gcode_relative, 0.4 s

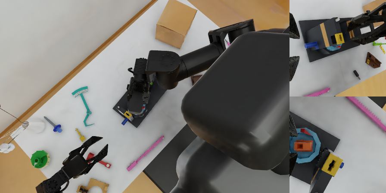R 275 32 156, -11 22 -97, 81 59 4, 28. L 243 251 217, 1 -74 -68, -99 10 -13, 31. Camera 140 119 1049, 14 -14 -98, -70 -71 0

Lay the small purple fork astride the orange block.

T1 G91 G1 X-89.7 Y-36.1 Z6.7 A-4.1 B-10.5 C18.3 S41.3
